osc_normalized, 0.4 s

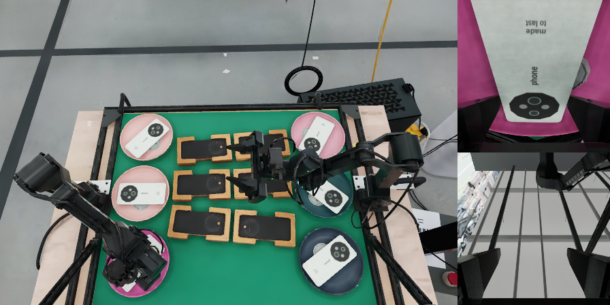R 19 0 304, 0 91 41, -100 0 -1, 80. L -216 314 18, -32 28 -91, -64 -77 -1, 79. Camera -274 -6 989, 42 1 -91, -1 -100 -2

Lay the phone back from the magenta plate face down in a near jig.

[0.000, 0.000, 0.000, 0.000, 0.000, 0.000, -1.00, 0.007, 0.001, 0.012, 0.000, -0.011, 0.000, -0.91]
